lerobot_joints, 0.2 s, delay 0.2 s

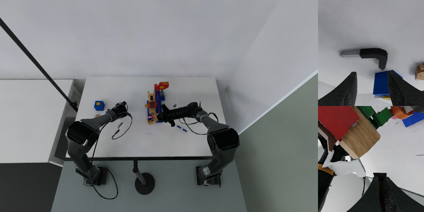R joints 16 99 -53 71 54 -1, 283 -40 143, 7 83 -56, -50 -46 -74, 10. L joints -29 103 -57 47 44 63, 369 228 67, 47 37 -80, -77 62 -16, 39. Camera -120 -36 980, 50 -1 -87, 0 -100 1
{"right_j1.pos": 16.1, "right_j2.pos": 98.7, "right_j3.pos": -52.6, "right_j4.pos": 71.0, "right_j5.pos": 54.3, "right_j6.pos": -0.7, "right_grip.pos": 11, "left_j1.pos": -29.2, "left_j2.pos": 103.2, "left_j3.pos": -57.4, "left_j4.pos": 47.4, "left_j5.pos": 44.4, "left_j6.pos": 63.3, "left_grip.pos": 42}

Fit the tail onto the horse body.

{"right_j1.pos": 15.7, "right_j2.pos": 99.2, "right_j3.pos": -51.7, "right_j4.pos": 69.9, "right_j5.pos": 54.0, "right_j6.pos": 11.8, "right_grip.pos": 0, "left_j1.pos": -28.5, "left_j2.pos": 107.9, "left_j3.pos": -61.3, "left_j4.pos": 49.6, "left_j5.pos": 52.2, "left_j6.pos": 66.8, "left_grip.pos": 41}
